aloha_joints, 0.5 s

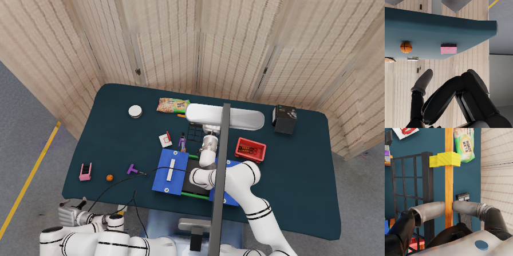R joints 123 -89 -6 -85 39 80 -26, 543 2 282, 47 20 -86, 88 -9 46, 7, tips 14 97 110, 5 111 147, -8 77 94, -25 82 78, -43 75 77. L joints 0 -89 -23 -109 8 112 -6, 172 550 88, 88 20 -43, -22 98 0, 59, tips 24 87 128, 44 137 145, 34 76 79, 51 74 70, 61 80 51. Camera 14 26 1205, 46 3 -89, 10 -99 2
[-0.001, -1.546, -0.404, -1.910, 0.148, 1.950, -0.104, 0.59, 0.024, 0.087, 0.128, 0.044, 0.137, 0.145, 0.034, 0.076, 0.079, 0.051, 0.074, 0.070, 0.061, 0.080, 0.051, 2.153, -1.548, -0.103, -1.476, 0.679, 1.395, -0.450, 0.07, 0.014, 0.097, 0.110, 0.005, 0.111, 0.147, -0.008, 0.077, 0.094, -0.025, 0.082, 0.078, -0.043, 0.075, 0.077]

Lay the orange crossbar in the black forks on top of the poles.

[-0.001, -1.546, -0.404, -1.910, 0.148, 1.950, -0.104, 0.65, 0.023, 0.087, 0.128, 0.044, 0.136, 0.145, 0.034, 0.076, 0.079, 0.051, 0.074, 0.070, 0.061, 0.080, 0.051, 2.147, -1.909, -0.164, -1.361, 0.623, 1.813, -0.276, 0.00, 0.014, 0.097, 0.110, 0.005, 0.111, 0.147, -0.008, 0.077, 0.094, -0.025, 0.082, 0.078, -0.043, 0.075, 0.077]
